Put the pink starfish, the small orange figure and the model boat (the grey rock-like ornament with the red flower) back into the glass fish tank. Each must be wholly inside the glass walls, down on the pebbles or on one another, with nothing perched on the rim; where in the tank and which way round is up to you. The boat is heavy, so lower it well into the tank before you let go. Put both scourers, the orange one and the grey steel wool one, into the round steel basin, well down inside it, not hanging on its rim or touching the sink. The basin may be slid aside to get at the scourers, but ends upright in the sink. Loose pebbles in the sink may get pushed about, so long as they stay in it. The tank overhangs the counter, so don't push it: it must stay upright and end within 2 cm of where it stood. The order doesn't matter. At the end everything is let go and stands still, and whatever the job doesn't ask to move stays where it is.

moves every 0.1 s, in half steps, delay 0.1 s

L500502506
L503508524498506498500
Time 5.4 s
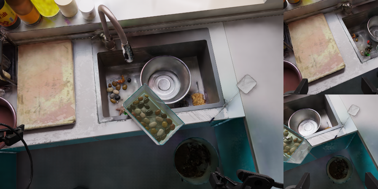C575 R570704242511588546597500477088 L392704281511587547598499479088

L508520550496514498500
L518534575494522496500
L531550599494526496500
L546570616492530494500
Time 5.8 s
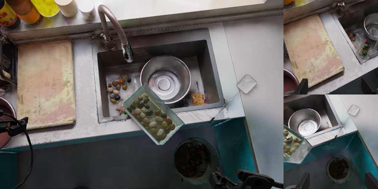C575 R570704242511588546597500477088 L395710293518589543595496468088

L564592629490534494500
L584616634488538493500
L608638633488540493500
L628660622486542495500
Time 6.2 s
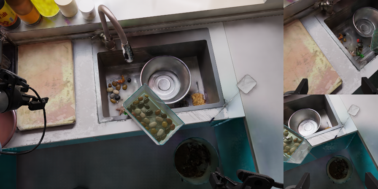C575 R570704242511588546597500477088 L409730317530590531585489448088

L647678605486542495500
L660692583486542497500
L667698558488540495500
L664698534488538497500
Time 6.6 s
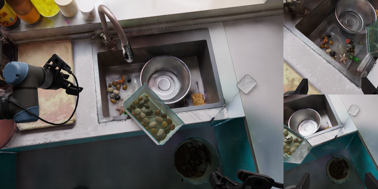C575 R570704242511588546597500477088 L437764333539591513568482429088

L653688511488534497500
L636672494490530498500
L613644483492524498500
L585612482494518498500
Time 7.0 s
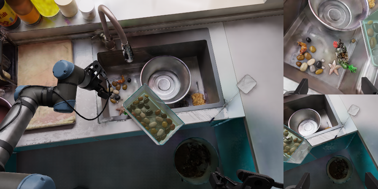C575 R570704242511588546597500477088 L462795333541591499553475419088

L553568487496510500500
L524530495
L506506500
hold
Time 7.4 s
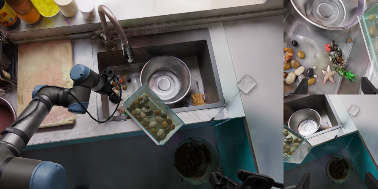C575 R570704242511588546597500477088 L469804331541591496549474417088

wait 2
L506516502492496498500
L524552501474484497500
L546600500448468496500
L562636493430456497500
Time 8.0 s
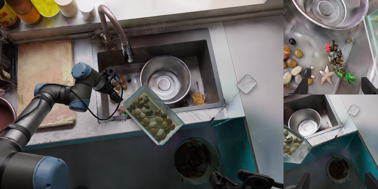C575 R570704242511588546597500477088 L472812331543589487556462426088

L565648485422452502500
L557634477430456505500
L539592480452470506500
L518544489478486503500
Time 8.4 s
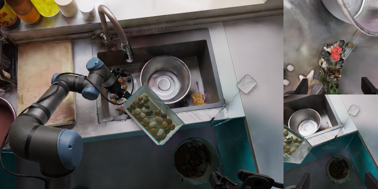C575 R570704242511588546597500477088 L481834329548580464571441462088

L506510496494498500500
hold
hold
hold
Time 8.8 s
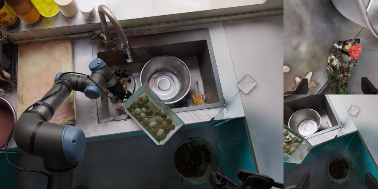C575 R570704242511588546597500477088 L483837328549578461573439468088

hold
L510506494
L517510487
L523514481502498500500
L519512483
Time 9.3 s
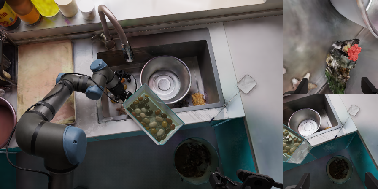C575 R570704242511588546597500477088 L485838327549578461572439468088

L519514483
L521510487502500500500
L521514483
L519512485
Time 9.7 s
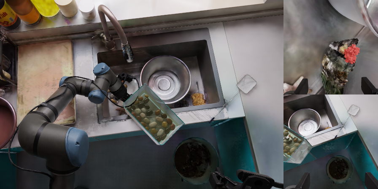C575 R570704242511588546597500477088 L488840324549579462573439468088

L517512485502500502500
L515512487
L513512487
L512510491502500502500
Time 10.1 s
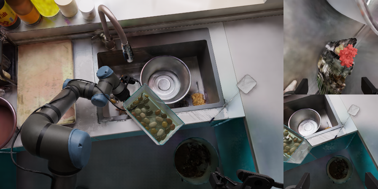C575 R570704242511588546597500477088 L492843321548579463573440467088

L508508492
L504510494504498504500
L502510496506498504500
L502512496508498506500
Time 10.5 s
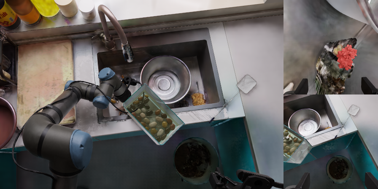C575 R570704242511588546597500477088 L493845320547581465574442466088

L502508498506498506500
L502508500506498506500
L502506500504498504500
L500506500506500504500
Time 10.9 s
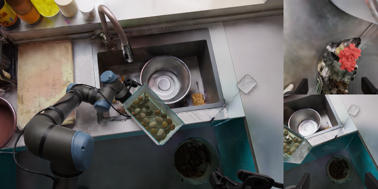C575 R570704242511588546597500477088 L493847319545583468576446465088

L500504498
L500504498504500504500
L502502500
L500502500504498504500
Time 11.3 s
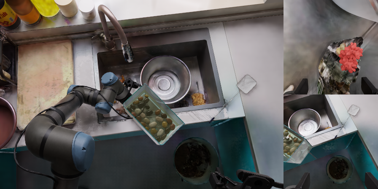C575 R570704242511588546597500477088 L493848319544585470577448464088

L500502500
L500504500
L502502500504500502500
L502504500
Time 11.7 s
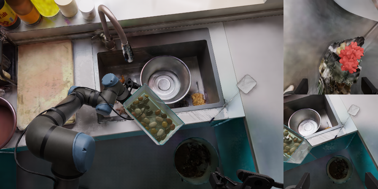C575 R570704242511588546597500477088 L494849319543586472578449463088

L500506498504498504500
L500502502
L500504500504498504500
L500504500
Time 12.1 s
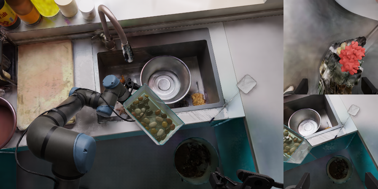C575 R570704242511588546597500477088 L494850319541587474579452463088

L500504498
hold
hold
hold
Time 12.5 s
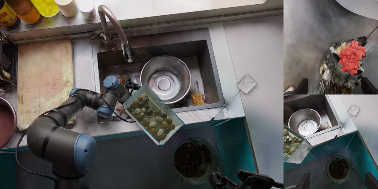C575 R570704242511588546597500477088 L494850319541588475580452463088

hold
L500500500502500502460
L500500500502500502460
L500500500500500500460
L500498502500500500460
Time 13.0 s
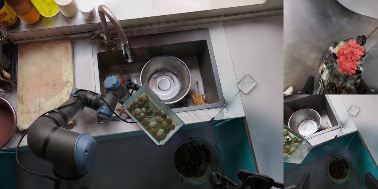C575 R570704242511588546597500477088 L494851318540588476580453462058

L500498502500500500460
L498498502500500500460
L500498502500500500460
hold
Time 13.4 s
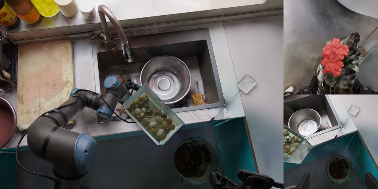C575 R570704242511588546597500477088 L494850318540588476580453462058

L500498504
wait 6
L492496534502500502490
L471490605506502508490
L450480669511502514490
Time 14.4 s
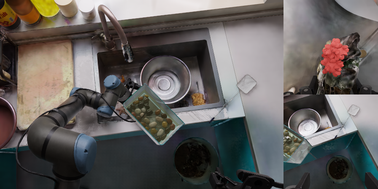C575 R570704242511588546597500477088 L492849325539589477581455461058

L447480653511502514490
L470488580504502506490
L491500518
hold
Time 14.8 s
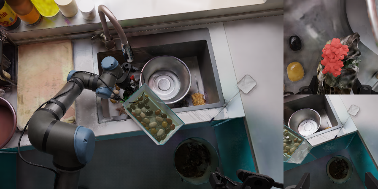C575 R570704242511588546597500477088 L486847345533592480582461459058

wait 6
L500502502
L500506502
L500508500
L498508500
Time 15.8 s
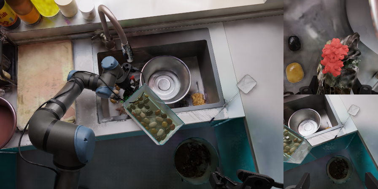C575 R570704242511588546597500477088 L486848345534592480582461459058

L498506500
L500506498500498502490
L500504500
L500506498
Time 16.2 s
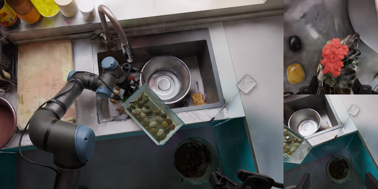C575 R570704242511588546597500477088 L486849345533592480583461459058

L500506498
L502506498
L502508498
L502506498
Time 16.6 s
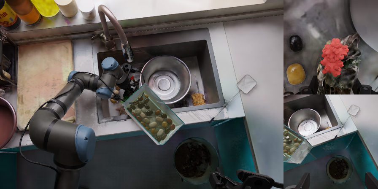C575 R570704242511588546597500477088 L486850345533592480583461459058

L500506498
L500504498
L500504498
hold
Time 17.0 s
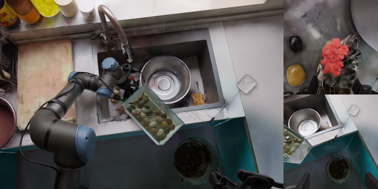C575 R570704242511588546597500477088 L486850345533592480583461459058

L500502498500500500523
L500500500500500500523
L502500500500500500523
L502500500500500500517
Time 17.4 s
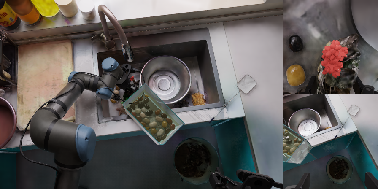C575 R570704242511588546597500477088 L486851345533592480583461459070

hold
hold
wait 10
L498500500506506500500
L496498502518522503500
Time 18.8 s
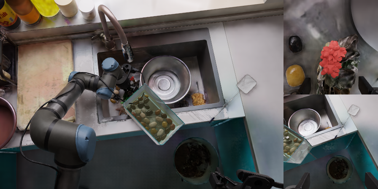C575 R570704242511588546597500477088 L486851345533592481583462459080

L492494504532542508500
L490484510543556512500
L489478513545558514500
L489476513539552514500
